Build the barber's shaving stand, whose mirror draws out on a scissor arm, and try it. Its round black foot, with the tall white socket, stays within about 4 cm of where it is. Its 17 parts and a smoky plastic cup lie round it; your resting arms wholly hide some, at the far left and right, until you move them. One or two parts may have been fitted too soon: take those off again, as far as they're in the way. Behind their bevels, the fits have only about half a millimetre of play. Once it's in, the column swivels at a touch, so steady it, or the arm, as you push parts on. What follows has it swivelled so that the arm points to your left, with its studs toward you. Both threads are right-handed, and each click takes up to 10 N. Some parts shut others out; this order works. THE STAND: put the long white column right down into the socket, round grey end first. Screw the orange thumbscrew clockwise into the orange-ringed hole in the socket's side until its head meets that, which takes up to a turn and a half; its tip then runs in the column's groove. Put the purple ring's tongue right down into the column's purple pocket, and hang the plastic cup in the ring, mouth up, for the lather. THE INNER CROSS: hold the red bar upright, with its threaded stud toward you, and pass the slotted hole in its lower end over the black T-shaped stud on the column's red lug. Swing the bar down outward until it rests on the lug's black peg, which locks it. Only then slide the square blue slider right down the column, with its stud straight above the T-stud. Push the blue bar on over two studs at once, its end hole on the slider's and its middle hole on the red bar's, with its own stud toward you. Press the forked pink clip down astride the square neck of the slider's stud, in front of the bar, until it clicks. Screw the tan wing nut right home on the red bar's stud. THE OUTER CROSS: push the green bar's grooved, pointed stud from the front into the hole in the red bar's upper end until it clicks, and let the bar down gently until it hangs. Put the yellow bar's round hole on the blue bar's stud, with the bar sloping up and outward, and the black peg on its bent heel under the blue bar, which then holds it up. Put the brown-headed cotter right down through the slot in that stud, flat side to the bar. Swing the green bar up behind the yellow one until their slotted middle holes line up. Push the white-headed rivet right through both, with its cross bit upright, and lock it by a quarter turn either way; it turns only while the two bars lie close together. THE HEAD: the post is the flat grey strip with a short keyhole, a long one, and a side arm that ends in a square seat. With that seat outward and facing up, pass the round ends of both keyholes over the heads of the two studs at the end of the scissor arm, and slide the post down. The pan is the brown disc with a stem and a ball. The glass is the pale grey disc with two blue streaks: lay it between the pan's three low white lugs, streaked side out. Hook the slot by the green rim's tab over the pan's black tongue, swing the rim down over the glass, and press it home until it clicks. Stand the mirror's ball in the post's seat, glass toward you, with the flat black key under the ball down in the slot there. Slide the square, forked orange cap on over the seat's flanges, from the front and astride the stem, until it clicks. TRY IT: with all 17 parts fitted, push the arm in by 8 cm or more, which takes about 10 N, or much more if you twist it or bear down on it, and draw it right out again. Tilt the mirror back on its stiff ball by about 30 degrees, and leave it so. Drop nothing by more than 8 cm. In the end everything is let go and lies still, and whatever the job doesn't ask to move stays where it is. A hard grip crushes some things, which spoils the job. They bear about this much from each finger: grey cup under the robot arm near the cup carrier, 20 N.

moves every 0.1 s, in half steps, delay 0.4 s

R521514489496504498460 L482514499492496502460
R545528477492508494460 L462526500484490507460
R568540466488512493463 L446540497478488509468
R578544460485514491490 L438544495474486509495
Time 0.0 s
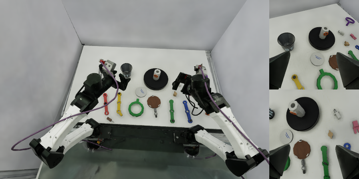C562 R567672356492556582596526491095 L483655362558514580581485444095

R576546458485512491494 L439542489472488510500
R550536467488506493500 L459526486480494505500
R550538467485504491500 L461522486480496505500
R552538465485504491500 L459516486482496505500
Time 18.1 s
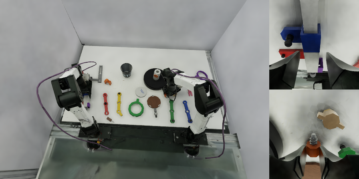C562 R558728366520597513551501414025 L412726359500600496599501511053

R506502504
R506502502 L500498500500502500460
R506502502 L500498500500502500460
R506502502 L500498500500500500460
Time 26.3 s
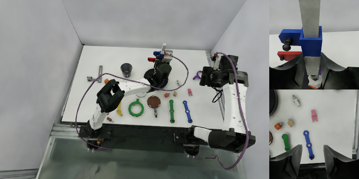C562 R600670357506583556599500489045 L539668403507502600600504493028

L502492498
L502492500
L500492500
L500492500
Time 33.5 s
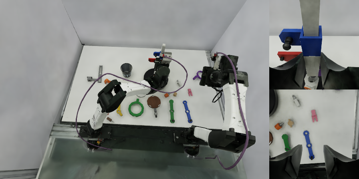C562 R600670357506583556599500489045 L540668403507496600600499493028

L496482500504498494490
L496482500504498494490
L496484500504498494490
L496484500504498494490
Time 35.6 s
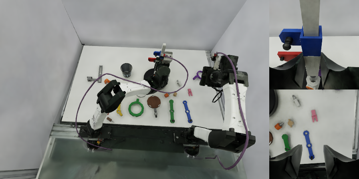C562 R600670357506583556599500489045 L540666402506496600600500494028

L502528500
L502528500496500506490
L502530500496500506490
L502530500496500506490
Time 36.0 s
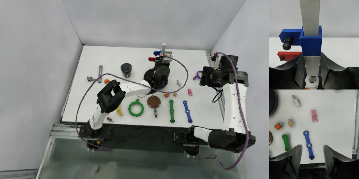C562 R600670357506583556599500489045 L540665402506495600600499494028

L502528500496500506490
L502528500496500506490
L502522500
L500514500
L500506500
hold
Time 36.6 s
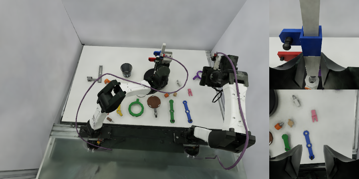C562 R600670357506583556599500489045 L540667402506495600600499494028

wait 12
L498506500
L498510498498498504490
L496514498496498508490
L496516498497498510490
L496510500496498508490
L496502498498498506490
L496500498
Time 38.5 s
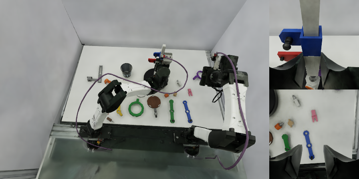C562 R600670357506583556599500489045 L540669402506496600600501494028

L496500498498498506490
L496500498498498506490
L496500498498498506490
L496500498
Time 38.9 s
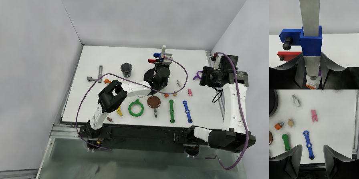C562 R600670357506583556599500489045 L540671402506497600600502494028

L496500498
hold
L498504498
L498510500
L498518500500500502490
L498526498
L500534498
L500538500502500500490
L500540500
L500536500504498496490
L498532502
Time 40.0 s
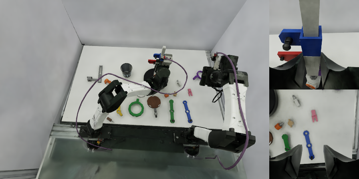C562 R600670357506583556599500489045 L540672402507498600600502493028

L500534502
L500534502
L500538504
L502544504498502500490
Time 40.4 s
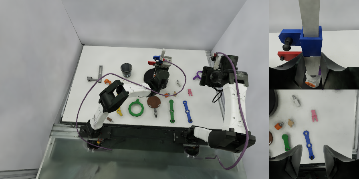C562 R600670357506583556599500489045 L540676401507497600600503493028

L502550504
L502552504496502504490
L502552504496502504490
L502552504496502504490
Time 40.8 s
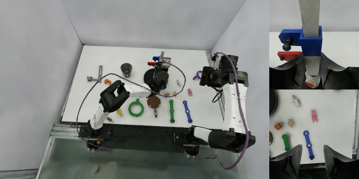C562 R600670357506583556599500489045 L539676401505496600600501495028

L502552504496502504490
L502552504496502504490
L502552504496502504490
L504552504494502504490
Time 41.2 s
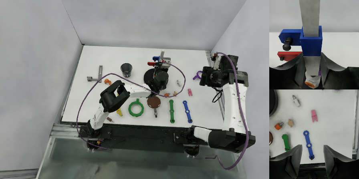C562 R600670357506583556599500489045 L539676401505495600600500495028

L504552504494502506490
L504552504492502506490
L504552504492502506490
L504554504490506507490
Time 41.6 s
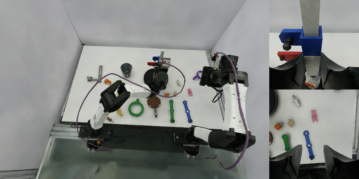C562 R600670357506583556599500489045 L539676401505494600600500495028

L506556506488508509490
L506560506486510509490
L508560506484512509490
L506542504488508507490
L504520502492506504490
L504518502494506504490
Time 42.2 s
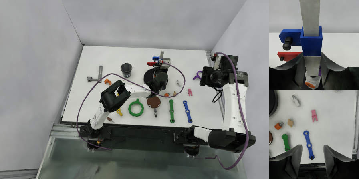C562 R600670357506583556599500489045 L539677401505494600600500495028

L504518502494506504490
L504518502494506504490
L504520502492506504490
L504520502492506504490
L504520502492506504490
L502508500496502502490
L502500500500500500490
L500500500500500500529
L500500500500500500529
L500500500500500500527
L502488500
L502474500506500492500
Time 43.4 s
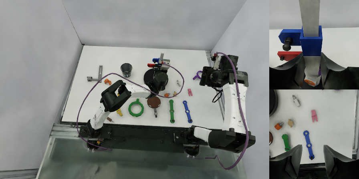C562 R600670357506583556599500489045 L540682402507498600600502493028

L504468500505500490500
L502468502505500490500
L502468496505500490500
L501468490505500490500
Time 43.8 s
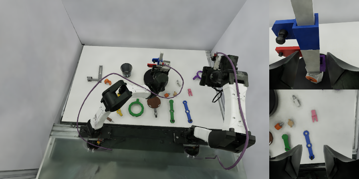C562 R600670357506583556599500489045 L539687401507501600600506493055

L501470480506500492500
L498472470506500492500
L493478446504500494500
L488474425502500494500
L487460439503498490500
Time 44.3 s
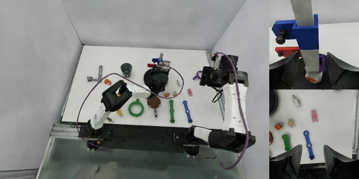C562 R600670357506583556599500489045 L540686401508500600600505492055

L495470448501512490500
L500490460497524488500
L504524456492538494500
L518536455490548495500
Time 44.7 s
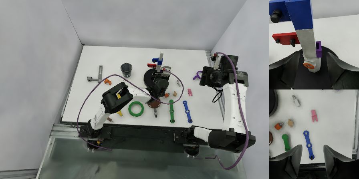C562 R600670357506583556599500489045 L541691393511503599599509489055

L530534454488552493500
L535530454487556491500
L537526452487556491493
L537524450489558489493
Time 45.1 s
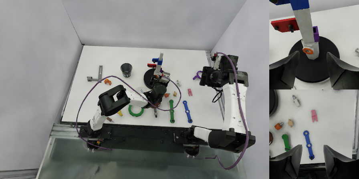C562 R600670357506583556599500489045 L540696384521507598597511479055

L541524448489558489494
L539522450487558489500
L538520458489554489500
L532520464489548491500
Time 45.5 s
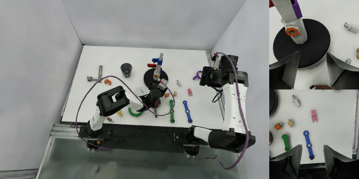C562 R600670357506583556599500489045 L542709376544518588588512454052

L526520468492540492500
L521514479496530494500
L515520483496524496500
L511518489496520496500
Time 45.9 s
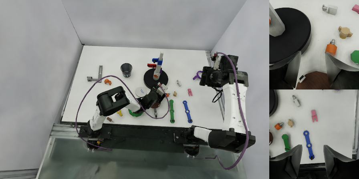C562 R600670357506583556599500489045 L546716368565524572573508432049

L508516492498518496500
L506514494498516498500
L504510496500514498500
L506508498500514498500
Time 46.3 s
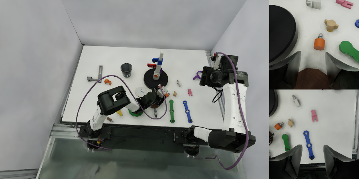C562 R600670357506583556599500489045 L549720363575527561562504422049

L504510498500514498500
L502510500500512498500
L500506502502510498500
L500500506504506498500
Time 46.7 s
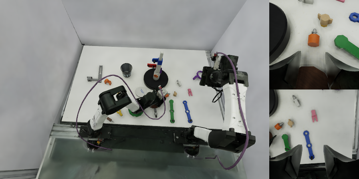C562 R600670357506583556599500489045 L550723361579529554556502417049

L500496508504504498500
L499494512506502496500
L499494512506502496500
L499494512506502498500
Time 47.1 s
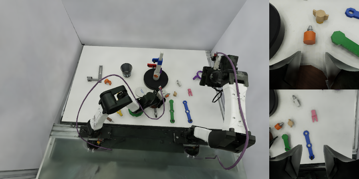C562 R600670357506583556599500489045 L551725359581531549552500415049

L497496510
L498496506
L500496502
hold
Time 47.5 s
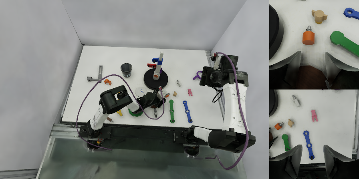C562 R600670357506583556599500489045 L551725359582530549551500414049

hold
hold
hold
L513506509
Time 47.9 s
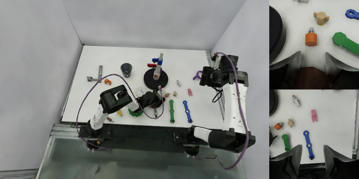C562 R600670357506583556599500489045 L551724360583528549550502414049

L521510515
L529510520
L535500524
L535494522
L529496518
L527498517
L527498515
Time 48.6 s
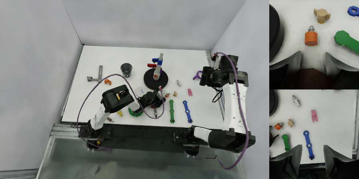C562 R600670357506583556599500489045 L552727361582529549550502414049

L527500515
L523500513
L517500511
L512500507
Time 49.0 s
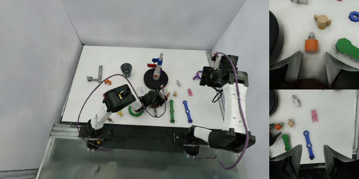C562 R600670357506583556599500489045 L556727363583528549550502414049

L510500505
L510500505
L510500505
L508502506
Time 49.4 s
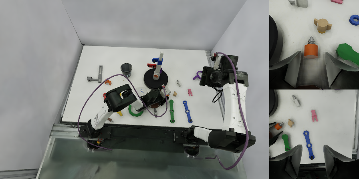C562 R600670357506583556599500489045 L558727365583527549550501414049

L504502502
hold
hold
L500502500498498500460
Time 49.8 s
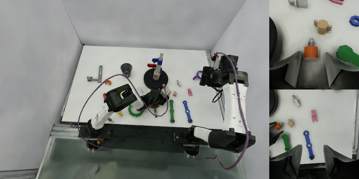C562 R600670357506583556599500489045 L558727365583528549550501414049

L500500500498498500460
L498500500498498498463
L498500500500498498476
L498500500500498498476
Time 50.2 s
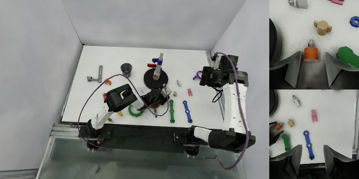C562 R600670357506583556599500489045 L559727365583528549550501414049

L498502500500498500476
hold
hold
hold
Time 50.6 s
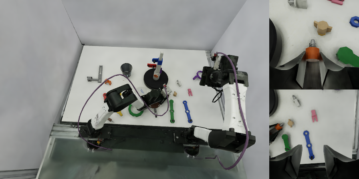C562 R600670357506583556599500489045 L559727365583528549550501414026

hold
L500482498
L500464498
L498434498496500498490
L496406500494498496490
L488394503485494483490
L484386509480490469490
L477402515474486457490
L465428516465486456490
L467438512463486452490
L472428510465488448490
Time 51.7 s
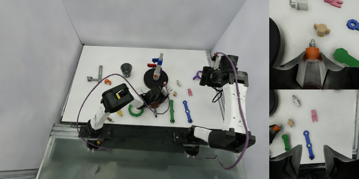C562 R600670357506583556599500489045 L558721365582530549552498414026

L478412507467488442490
L482402507469488440490
L480402509470488438490
L478408509471488440490
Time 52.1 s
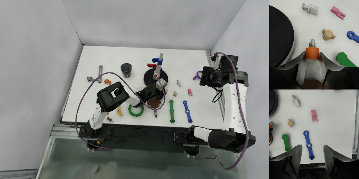C562 R600670357506583556599500489045 L552718368580528553559476423026

L476416509471488440490
L474420509471486440490
L475420511471486440490
L475424511471486440490
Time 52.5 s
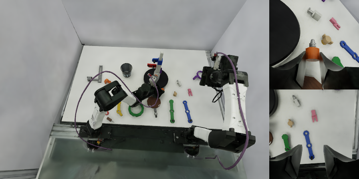C562 R600670357506583556599500489045 L548714371580522556559452435026

L471432514471484442490
L469442516469484442490
L467452516469484444490
L465464518467482446490
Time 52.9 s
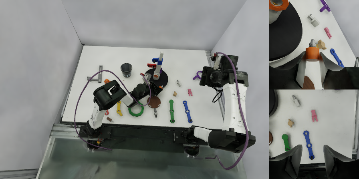C562 R600670357506583556599500489045 L544711372578515560551430451026

L463476518467482448490
L461484516465482448490
L461486516465482448490
L459488518465482448490
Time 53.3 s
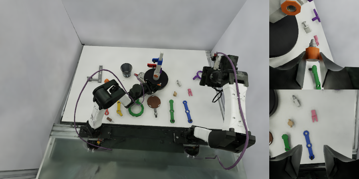C562 R600670357506583556599500489045 L540707374577508564538414465026

L465486526469482452490
L474486532476484457490
L482482529484488467490
L492476529493492474490
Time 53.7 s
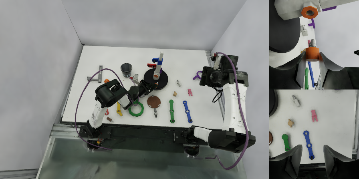C562 R600670357506583556599500489045 L535708377571505570520403487026

L502468528499496482490
L508462528505498484490
L510464528507498488490
L509472526506500492490
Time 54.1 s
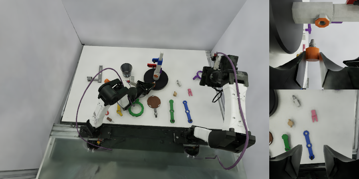C562 R600670357506583556599500489045 L531711380566506575506400503026

L509476526504500494490
L507476522504500494490
L505480516
L502486508
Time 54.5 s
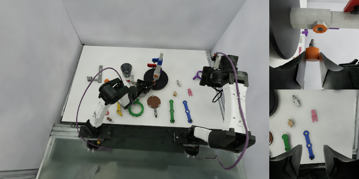C562 R600670357506583556599500489045 L532710383565504576501400504026

L502488506
L502488506
L502488506
L504488506
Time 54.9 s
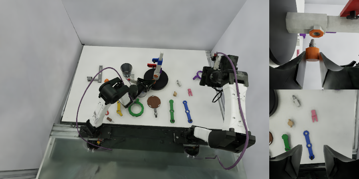C562 R600670357506583556599500489045 L532708385565502576499400504026

L504490504
L504492500
L502496498
hold
hold
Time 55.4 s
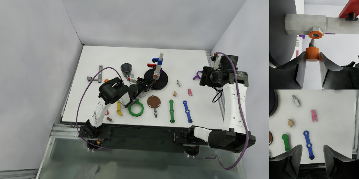C562 R600670357506583556599500489045 L532708386564502577499400503026

hold
L500496506
L503494512504500500490
L503494512
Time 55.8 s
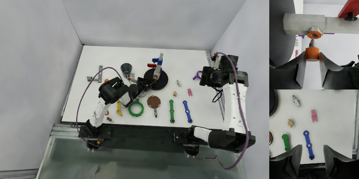C562 R600670357506583556599500489045 L533707386565501576498400503026

L502494508
hold
L500506498
L500506500
L500506500
